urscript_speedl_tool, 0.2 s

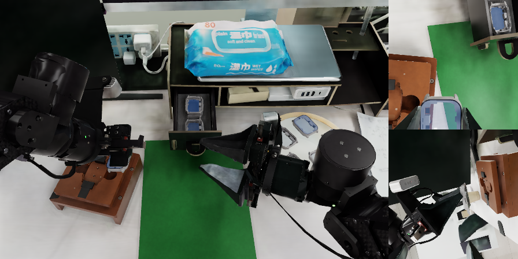R 19 428 266, -93 10 35, 2 97 -23, 48. L -128 466 298, 31 87 39, 95 -26 -18, 36. Camera 604, 0 80 60, 100 0 0

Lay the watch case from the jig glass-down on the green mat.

speedl(in_tool([0.000, 0.000, 0.000, 0.00, 0.00, 0.00]), a=5) # right
rq_move(115) # right
speedl(in_tool([-0.002, 0.099, -0.010, -0.35, 0.00, -0.33]), a=5) # left
rq_move(181) # left
